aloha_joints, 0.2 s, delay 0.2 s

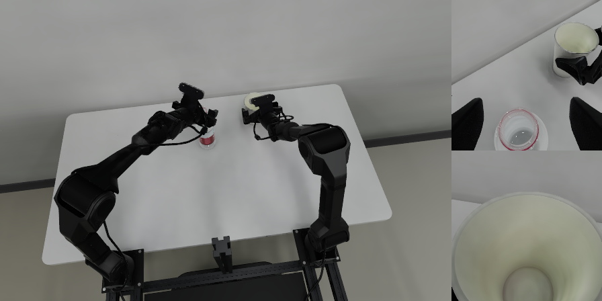R joints 13 119 -60 1 -22 -1, 508 -190 82, 83 18 -53, 21 -98 -1, 90. L joints -37 103 -79 5 18 -4, 425 0 223, 64 -45 -62, -58 -81 -1, 68. Camera -108 -25 940, 46 -3 -89, -11 -99 -2
[-0.649, 1.802, -1.385, 0.091, 0.315, -0.074, 0.68, 0.219, 2.084, -1.053, 0.024, -0.392, -0.023, 0.90]

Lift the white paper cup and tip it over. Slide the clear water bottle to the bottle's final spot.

[-0.650, 1.806, -1.381, 0.099, 0.307, -0.088, 0.68, 0.219, 2.084, -1.053, 0.025, -0.390, -0.024, 0.92]
